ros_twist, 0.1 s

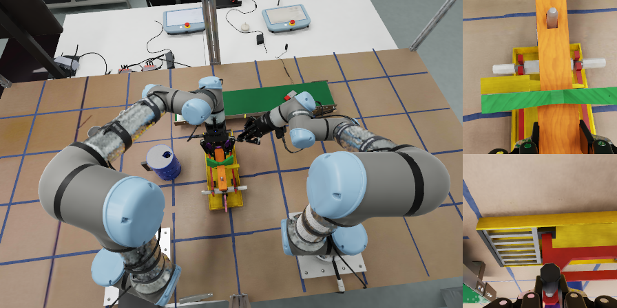R 447 -92 127, 0 71 -70, -100 1 1, 18. L 355 10 147, -51 0 -86, 1 100 -1, 39. Camera -36 -11 1019, 42 -3 -91, -11 -99 -2

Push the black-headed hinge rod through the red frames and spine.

right_twist: {linear: {x: 0.000, y: 0.008, z: -0.001}, angular: {x: 0.00, y: 0.00, z: 0.00}}
right_gripper: {position: 0.000}
left_twist: {linear: {x: 0.000, y: 0.000, z: 0.000}, angular: {x: 0.00, y: 0.00, z: 0.00}}
left_gripper: {position: 0.000}
